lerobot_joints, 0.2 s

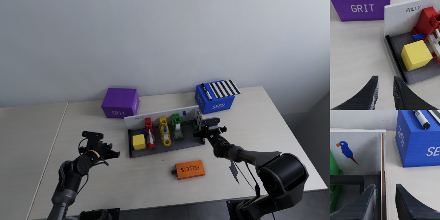R joints 24 93 -33 34 -29 -22, 390 -194 131, 88 9 -47, 10 -99 1, 24. L joints 2 55 -35 -20 33 28, 266 272 205, 69 -15 -71, -21 -98 0, 19. Camera -77 17 874, 62 -1 -79, -6 -100 -3
{"right_j1.pos": 24.1, "right_j2.pos": 93.2, "right_j3.pos": -33.0, "right_j4.pos": 33.6, "right_j5.pos": -29.4, "right_j6.pos": -21.7, "right_grip.pos": 24, "left_j1.pos": 2.2, "left_j2.pos": 55.0, "left_j3.pos": -34.9, "left_j4.pos": -20.1, "left_j5.pos": 33.2, "left_j6.pos": 27.9, "left_grip.pos": 19}

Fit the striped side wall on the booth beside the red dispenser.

{"right_j1.pos": 25.3, "right_j2.pos": 89.0, "right_j3.pos": -30.7, "right_j4.pos": 37.4, "right_j5.pos": -26.9, "right_j6.pos": -25.5, "right_grip.pos": 25, "left_j1.pos": 2.2, "left_j2.pos": 55.0, "left_j3.pos": -34.9, "left_j4.pos": -20.1, "left_j5.pos": 33.2, "left_j6.pos": 27.9, "left_grip.pos": 20}
